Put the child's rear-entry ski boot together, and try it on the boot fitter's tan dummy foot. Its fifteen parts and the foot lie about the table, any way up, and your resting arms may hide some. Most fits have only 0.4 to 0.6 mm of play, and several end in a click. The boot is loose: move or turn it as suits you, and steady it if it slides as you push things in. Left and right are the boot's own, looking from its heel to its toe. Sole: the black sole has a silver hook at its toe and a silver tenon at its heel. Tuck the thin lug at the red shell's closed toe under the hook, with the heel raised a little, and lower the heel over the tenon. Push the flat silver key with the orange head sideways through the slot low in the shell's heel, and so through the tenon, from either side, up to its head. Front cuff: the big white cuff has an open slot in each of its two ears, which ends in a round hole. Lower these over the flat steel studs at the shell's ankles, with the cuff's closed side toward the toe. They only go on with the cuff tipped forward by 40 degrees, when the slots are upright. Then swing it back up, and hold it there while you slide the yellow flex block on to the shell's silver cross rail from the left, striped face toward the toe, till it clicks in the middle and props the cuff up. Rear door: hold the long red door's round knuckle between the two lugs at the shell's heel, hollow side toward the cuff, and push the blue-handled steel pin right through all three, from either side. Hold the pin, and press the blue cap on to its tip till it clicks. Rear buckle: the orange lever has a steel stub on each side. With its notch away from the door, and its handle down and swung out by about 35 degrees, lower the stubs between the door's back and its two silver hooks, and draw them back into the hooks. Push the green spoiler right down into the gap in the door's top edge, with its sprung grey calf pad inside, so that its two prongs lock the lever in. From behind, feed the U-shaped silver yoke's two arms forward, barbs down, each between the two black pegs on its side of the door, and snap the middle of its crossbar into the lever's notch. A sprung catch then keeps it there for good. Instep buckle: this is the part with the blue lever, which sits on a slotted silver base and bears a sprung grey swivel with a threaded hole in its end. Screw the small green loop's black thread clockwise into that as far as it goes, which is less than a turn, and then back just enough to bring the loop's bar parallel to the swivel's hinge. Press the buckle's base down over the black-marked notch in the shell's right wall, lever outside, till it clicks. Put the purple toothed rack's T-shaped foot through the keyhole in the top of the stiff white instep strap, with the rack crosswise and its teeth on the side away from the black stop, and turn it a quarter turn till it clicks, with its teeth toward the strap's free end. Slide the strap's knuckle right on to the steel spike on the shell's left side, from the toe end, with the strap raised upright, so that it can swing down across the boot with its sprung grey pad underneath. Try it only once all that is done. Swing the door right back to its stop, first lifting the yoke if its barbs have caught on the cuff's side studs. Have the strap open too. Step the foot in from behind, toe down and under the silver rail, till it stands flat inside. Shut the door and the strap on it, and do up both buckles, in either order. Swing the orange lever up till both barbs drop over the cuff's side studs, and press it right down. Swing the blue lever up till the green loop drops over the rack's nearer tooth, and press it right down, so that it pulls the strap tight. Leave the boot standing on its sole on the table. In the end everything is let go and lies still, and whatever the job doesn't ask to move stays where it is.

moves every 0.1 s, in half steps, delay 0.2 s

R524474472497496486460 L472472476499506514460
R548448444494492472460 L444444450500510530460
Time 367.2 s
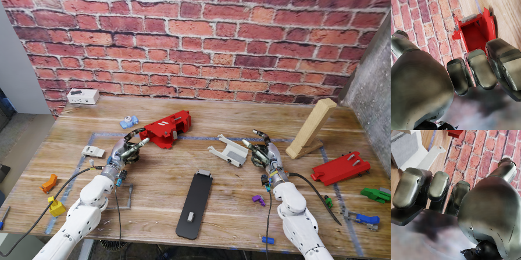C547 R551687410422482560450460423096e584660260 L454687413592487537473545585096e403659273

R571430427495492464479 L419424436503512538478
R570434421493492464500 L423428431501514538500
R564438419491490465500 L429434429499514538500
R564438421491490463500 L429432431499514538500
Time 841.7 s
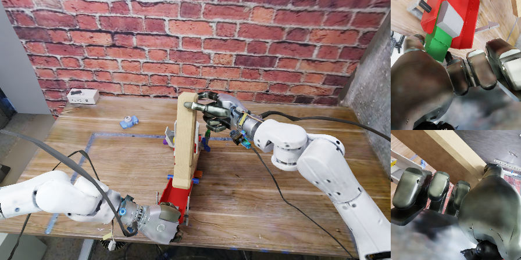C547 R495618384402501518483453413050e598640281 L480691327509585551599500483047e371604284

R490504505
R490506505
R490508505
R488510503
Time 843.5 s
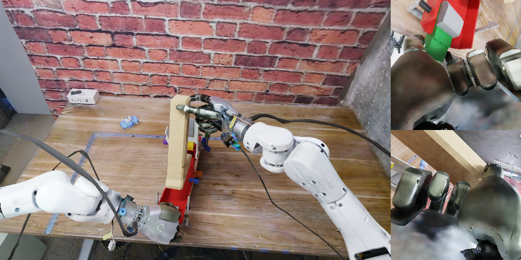C547 R492622386402500518484455412050e595642282 L480691327509585551599500483047e371604284

R503564520
R506560524
R506558528
R506554532
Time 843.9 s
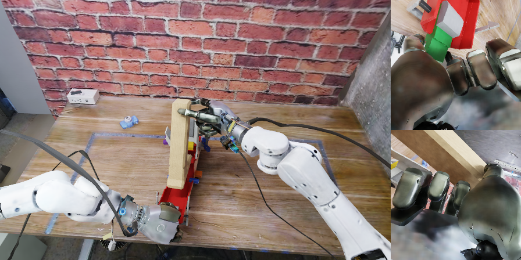C547 R493631391402500518484455412050e594644281 L480691327509585551599500483047e371604284

R504546534498498500490
R502528522
R504518522502500500490
R504514522504500500490
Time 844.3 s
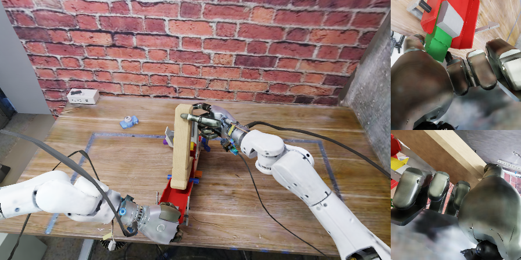C547 R494641397402500517484453413050e593645281 L480691327509585551599500483047e371604284

R504518524504500500490
R501514518
R499508510
R499504510504500498490
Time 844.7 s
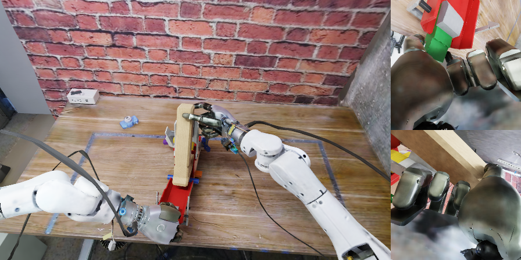C547 R495644401402500517484456412050e592645282 L480691327509585551599500483047e371604284

R501504512508500497490
R501506512510500499490
R501510512508500499490
R501512510506500500490
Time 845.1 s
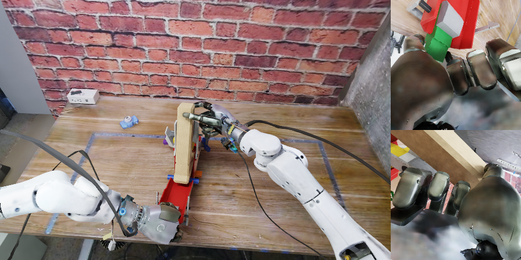C547 R495644403402500518484461410050e591645283 L480691327509585551599500483047e371604284

R500510506
R498504502
hold
hold
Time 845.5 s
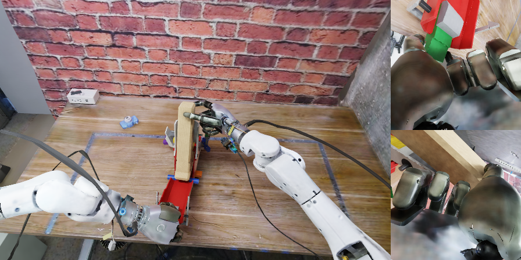C547 R495646404402500518484463409050e590646283 L480691327509585551599500483047e371604284

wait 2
R500504500506500498490
R500504500510500497490
R500508498512500497490
R500512496512500497490
R500512496510500499490
